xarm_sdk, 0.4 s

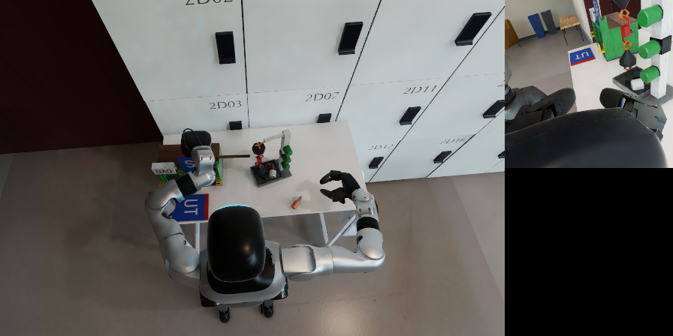R 269 -276 143, 11 97 -23, 96 -17 -23, 27, tips -15 68 127, -16 102 124, -50 44 58. L 378 121 225, -1 17 -99, 100 -3 -1, 4, tips 6 79 119, 8 89 125, 46 41 54. Camera -126 -34 1085, 46 -1 -89, -7 -100 -2
right.set_servo_cartesian([268.8, -276.3, 143.0, -133.9, -71.1, 35.6])
right.set_gripper_position(238)
right.move_thumb(-15.1, 67.7, 126.7)
right.move_index(-15.6, 102.5, 124.3)
right.move_middle(-50.2, 44.1, 58.4)
left.set_servo_cartesian([377.6, 120.6, 224.7, -179.3, -9.7, 88.4])
left.set_gripper_position(33)
left.move_thumb(5.7, 78.7, 119.2)
left.move_index(7.9, 89.1, 125.1)
left.move_middle(46.0, 40.6, 54.3)

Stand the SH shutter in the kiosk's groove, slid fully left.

right.set_servo_cartesian([269.0, -276.3, 143.2, -134.3, -71.2, 35.9])
right.set_gripper_position(302)
right.move_thumb(-15.1, 67.8, 126.7)
right.move_index(-15.5, 102.1, 124.2)
left.set_servo_cartesian([377.2, 120.1, 195.7, -179.5, -9.6, 88.4])
left.set_gripper_position(0)
left.move_index(7.9, 89.4, 125.2)
